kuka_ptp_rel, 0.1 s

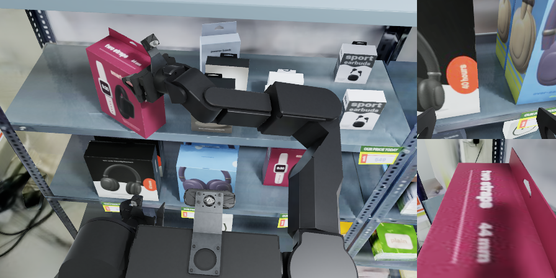R joints -100 3 70 -104 -87 -46 41, 412 197 570, 53 80 -28, 83 -56 -1, 71. L joints -19 -35 -27 125 20 29 -16, 323 204 127, 94 -18 -27, -18 -98 0, 89. Camera -257 -20 1124, 65 4 -76, 7 -100 0

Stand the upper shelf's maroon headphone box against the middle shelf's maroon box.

R: PTP_REL {A1 0.06, A2 0.49, A3 -0.42, A4 -1.31, A5 -0.17, A6 0.09, A7 0.12}
R: GRIP(30.5)
L: GRIP(89.9)
